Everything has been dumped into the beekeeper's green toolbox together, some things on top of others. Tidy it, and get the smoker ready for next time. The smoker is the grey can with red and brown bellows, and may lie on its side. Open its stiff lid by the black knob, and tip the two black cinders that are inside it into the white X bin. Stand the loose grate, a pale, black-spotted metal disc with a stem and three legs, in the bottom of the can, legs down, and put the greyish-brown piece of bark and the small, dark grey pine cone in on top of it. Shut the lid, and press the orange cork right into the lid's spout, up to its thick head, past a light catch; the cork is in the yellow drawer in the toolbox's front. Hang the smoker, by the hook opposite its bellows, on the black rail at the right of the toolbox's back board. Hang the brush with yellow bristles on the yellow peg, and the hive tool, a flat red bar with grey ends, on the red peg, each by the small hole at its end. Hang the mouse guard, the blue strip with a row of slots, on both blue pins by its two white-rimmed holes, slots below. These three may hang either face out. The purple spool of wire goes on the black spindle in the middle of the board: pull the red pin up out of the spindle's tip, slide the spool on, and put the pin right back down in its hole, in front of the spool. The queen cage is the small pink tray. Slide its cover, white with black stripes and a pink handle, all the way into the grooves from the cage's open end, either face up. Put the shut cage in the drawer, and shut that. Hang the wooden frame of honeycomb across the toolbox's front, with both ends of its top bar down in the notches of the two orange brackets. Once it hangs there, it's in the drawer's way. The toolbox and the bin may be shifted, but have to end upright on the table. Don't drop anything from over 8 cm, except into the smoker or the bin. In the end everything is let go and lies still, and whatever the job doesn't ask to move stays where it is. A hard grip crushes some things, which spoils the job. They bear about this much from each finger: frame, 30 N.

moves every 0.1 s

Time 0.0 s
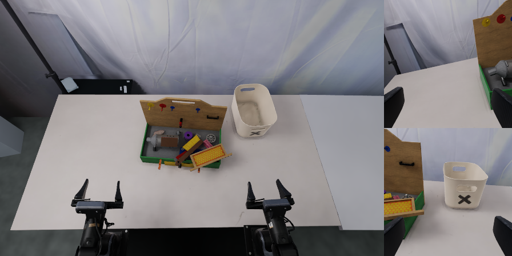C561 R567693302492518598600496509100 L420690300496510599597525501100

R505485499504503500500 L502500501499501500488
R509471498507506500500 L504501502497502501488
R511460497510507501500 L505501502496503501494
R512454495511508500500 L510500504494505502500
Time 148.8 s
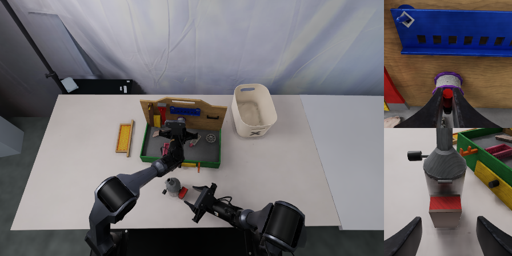C561 R498724296425549544551501586061 L487705371506542591600500493013

R487507505500499501500 L500500500500500501521
R481508508 L500497497500500501515
R478506508 L499490494
R479506510 L497481487500500499500
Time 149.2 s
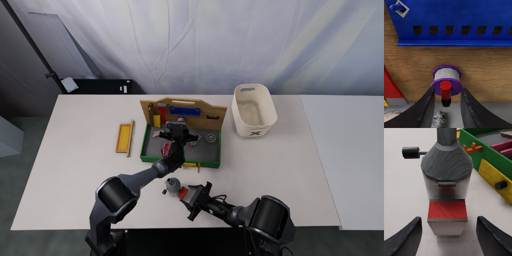C561 R493728298425550543550501587061 L487707369506544590600502492029

R480507511 L496472481501501498500
R487504508 L494472480500504496505
R493500504 L493477480498508494505
R497498502 L491489480493512492500
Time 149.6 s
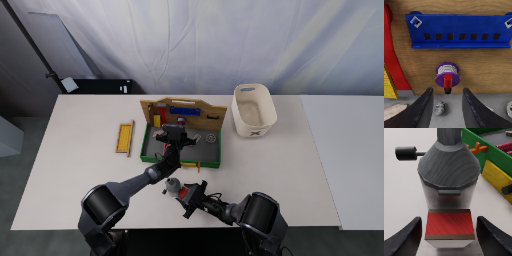C561 R489730300424550543550501587061 L486701361513545588599498487032

R498498501 L490496480490516491500
R498497501 L487501477487516490500
R498497501 L485504472485516490500
R498497501 L484505467483514491500
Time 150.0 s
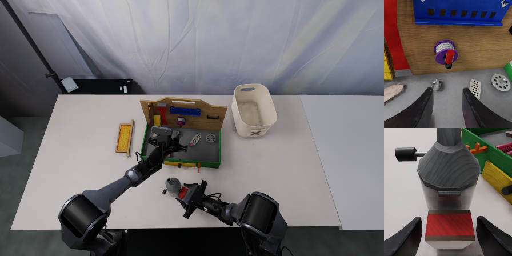C561 R489730300424549543550501587061 L481703353532556576595485471032

R499498501 L483506464481513492500
L488501475488509495500
L488500474488508494500
L486500471487507493500
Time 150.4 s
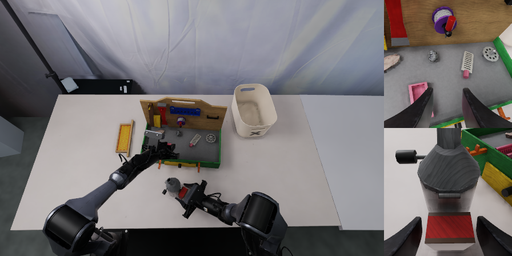C561 R489730300424549543550501587061 L476706343543566561590473465032

L488498475488506494500
L488498472487506495500
L486498467486506495500
L487498470488505496500
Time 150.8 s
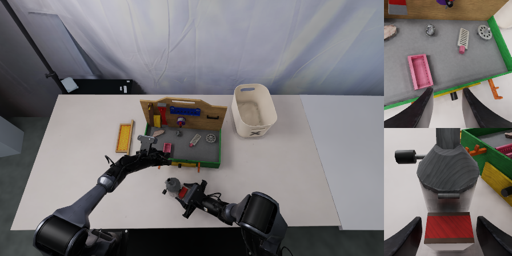C561 R489730300424549543550501587061 L471707333550573547586463465032

L487498467487506495500
L487497464485507495500
L488496468487506495500
L489495464487507495500
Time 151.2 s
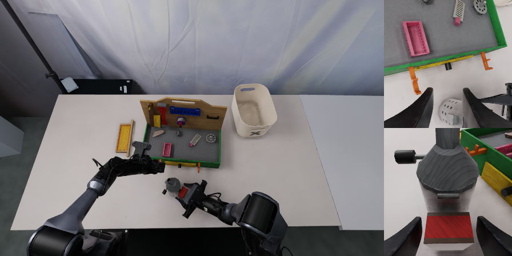C561 R489730300424549543550501587061 L467708322556576532582454466032

L489495461486508495500
L491495464488508495500
L493496462488510495500
L495496464490510495500
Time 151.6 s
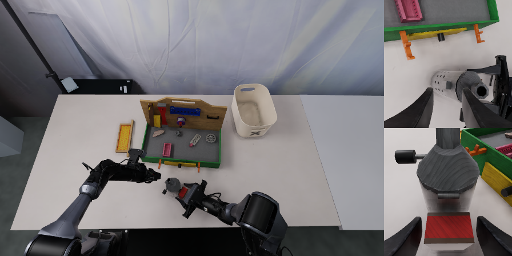C561 R489730300424549543550501587061 L464708310562577515577445468032

L496496466491510495500
L497496475494508496500
L500497480495507495500
L502499484496507495500
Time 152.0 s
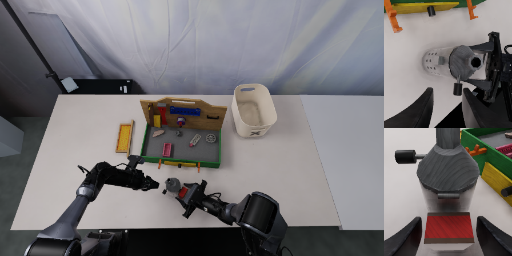C561 R489730300424549543550501587061 L464709302566575503572439467032

L503500485496507495500
L504500488496506495500
L505499490496505495500
L504498493497504495500
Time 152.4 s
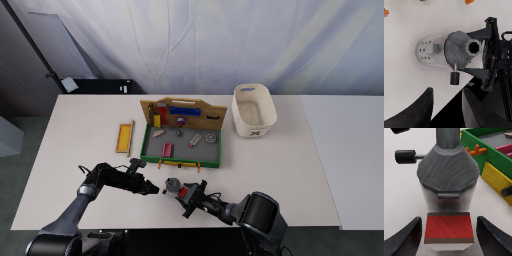C561 R489730300424549543550501587061 L464710298568574496568436465032

L506498495498503495500
L507500496497503495500
L508500496497503495500
L506499497498502496500
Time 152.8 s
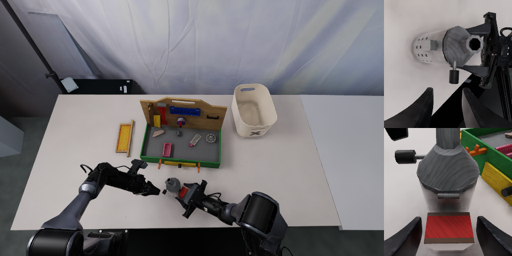C561 R489730300424549543550501587061 L465712297569572492566433466032

L505497498499502496500
L504495499500501497500
L504495499500501497500
L504495500500501497500
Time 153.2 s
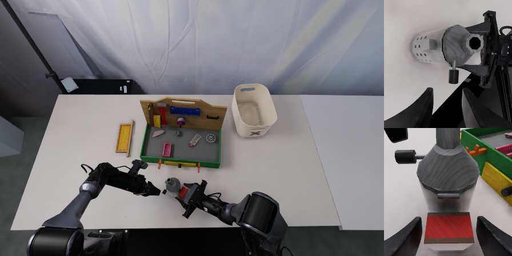C561 R489730300424549543550501587061 L465712296569571491565432465032

L504495500500501497500
L503496500
L502497500
L501498501
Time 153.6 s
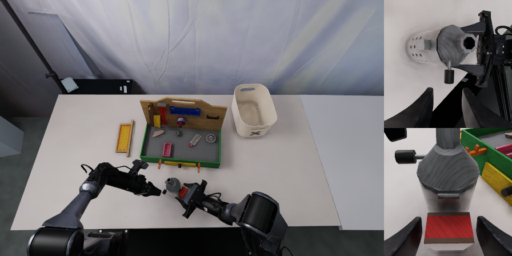C561 R489730300424549543550501587061 L466711296571570490563431465032

hold
hold
hold
R500500500501500500460
R500500500501500500460
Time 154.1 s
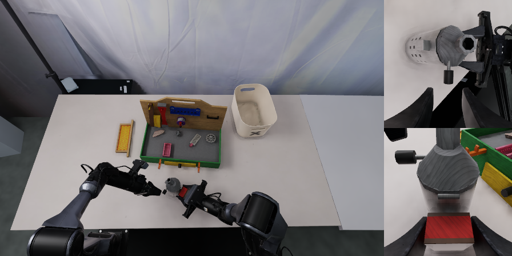C561 R489730300424548543550501587043 L466711296571570490563431465032

R500500500500500500460
R500500500500500500461
R500501500500500500461
R500501500500500500461
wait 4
L505504501
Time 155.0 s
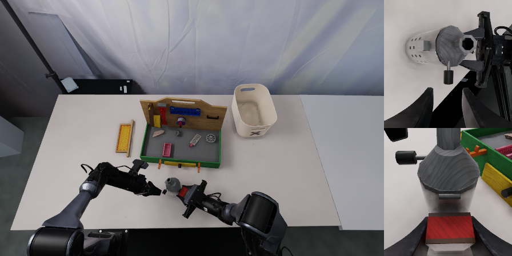C561 R489730300424548543550501587040 L466711296571570490563431465033

L509509502499500499500
L512512502
L511512502
L510511500
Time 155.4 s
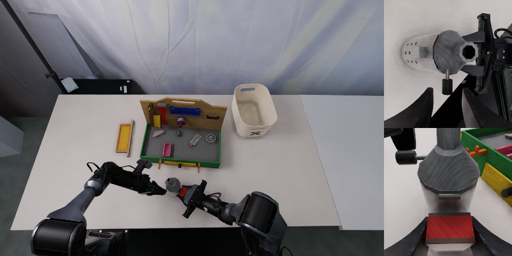C561 R489730300424548543550501587040 L470713297572568489562430465033

L506508499
L504508498
L504509497
L505510497
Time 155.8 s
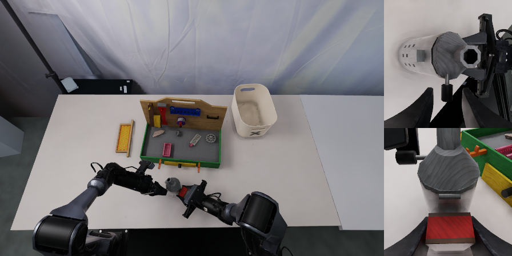C561 R489730300424548543550501587040 L472715297572568490562430465033

L506510497
L505508498
L502506498
L500505498
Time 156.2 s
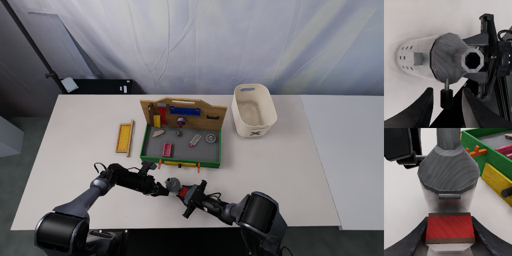C561 R489730300424548543550501587040 L474716297572568490562430465033

L499504498
L499504497
L499504497
L499503498
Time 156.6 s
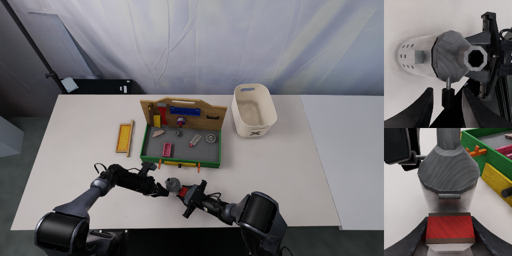C561 R489730300424548543550501587040 L474717296572569490562430465033

hold
hold
hold
hold
L500500500501500499468
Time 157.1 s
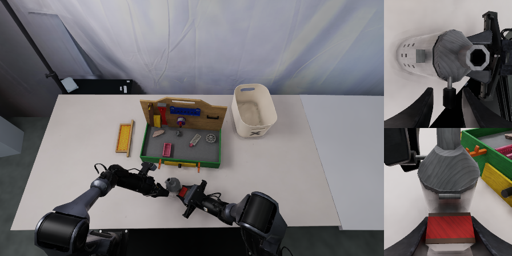C561 R489730300424548543550501587040 L473718296572569490562430465026

L500500500501500499468
L500499500500500500482
L500499501500500500487
L500499501500500500487
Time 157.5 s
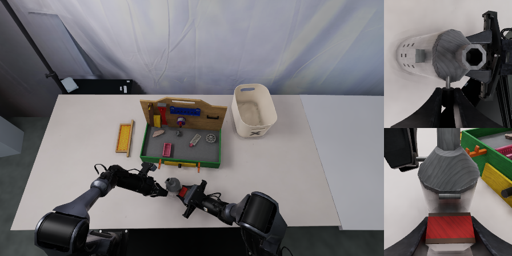C561 R489730300424548543550501587040 L474718296572569490562430465014

L500499501500500500487
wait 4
L501497500
L501495499
L503491498
L505487497
L508484495
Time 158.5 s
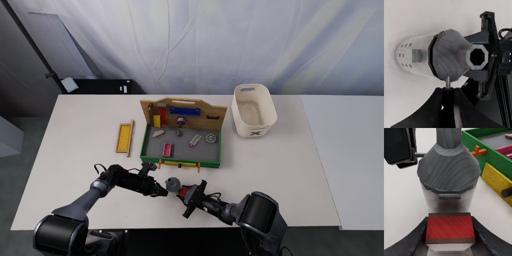C561 R489730300424548543550501587040 L474716296571570490563431465014

L510482494
L513482492
L515483491
L517486490
